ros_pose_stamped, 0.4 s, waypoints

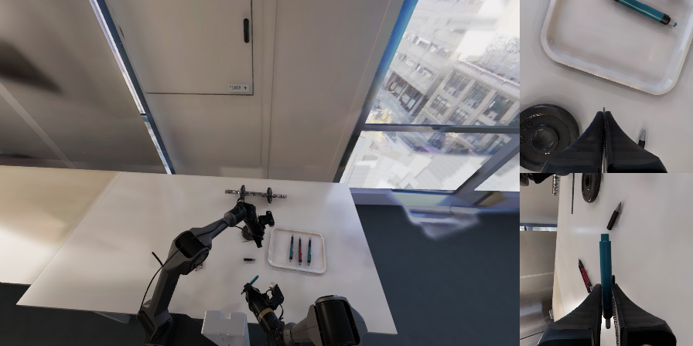R 133 8 81, 71 51 -48, -32 -37 -87, 9. L 348 -27 75, -3 -28 -96, -97 -24 10, 1. Camera -100 -42 952, 71 4 -71, 6 -100 1
right_pose: {position: {x: 0.1327, y: 0.0081, z: 0.0807}, orientation: {x: -0.787, y: 0.347, z: -0.257, w: 0.440}}
right_gripper: {position: 0.0092}
left_pose: {position: {x: 0.3483, y: -0.0272, z: 0.0748}, orientation: {x: 0.784, y: -0.605, z: 0.074, w: 0.121}}
left_gripper: {position: 0.0008}

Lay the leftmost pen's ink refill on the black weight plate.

right_pose: {position: {x: 0.1328, y: 0.0081, z: 0.0808}, orientation: {x: -0.786, y: 0.347, z: -0.258, w: 0.441}}
right_gripper: {position: 0.0000}
left_pose: {position: {x: 0.3969, y: 0.0054, z: 0.0711}, orientation: {x: 0.669, y: -0.735, z: 0.098, w: 0.050}}
left_gripper: {position: 0.0000}
